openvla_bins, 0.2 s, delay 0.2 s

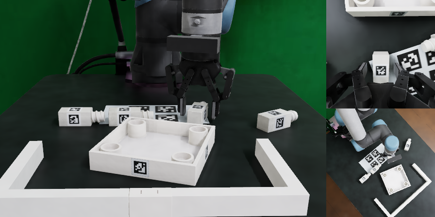R 72 2 775, -1 95 32, -95 -10 28, 55. Camera 270, 1 -95 -31

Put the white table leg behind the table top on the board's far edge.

128 128 128 128 128 128 93
